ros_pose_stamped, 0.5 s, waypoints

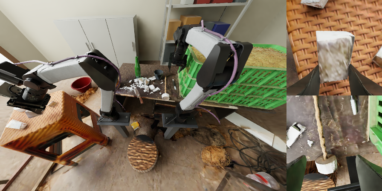R 288 -202 208, 40 -11 -91, -26 -97 1, 63. L -57 562 194, -29 74 -61, 93 37 1, 34. Camera -248 -1 547, 65 5 -76, 4 -100 -3
right_pose: {position: {x: 0.2881, y: -0.2023, z: 0.2085}, orientation: {x: 0.969, y: -0.128, z: 0.209, w: 0.032}}
right_gripper: {position: 0.0626}
left_pose: {position: {x: -0.0565, y: 0.5620, z: 0.1944}, orientation: {x: -0.501, y: -0.745, z: -0.249, w: 0.363}}
left_gripper: {position: 0.0340}

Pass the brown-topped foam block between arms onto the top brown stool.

right_pose: {position: {x: 0.2883, y: -0.2029, z: 0.2091}, orientation: {x: 0.970, y: -0.126, z: 0.206, w: 0.029}}
right_gripper: {position: 0.0631}
left_pose: {position: {x: -0.0642, y: 0.5557, z: 0.1364}, orientation: {x: -0.509, y: -0.751, z: -0.233, w: 0.351}}
left_gripper: {position: 0.0297}
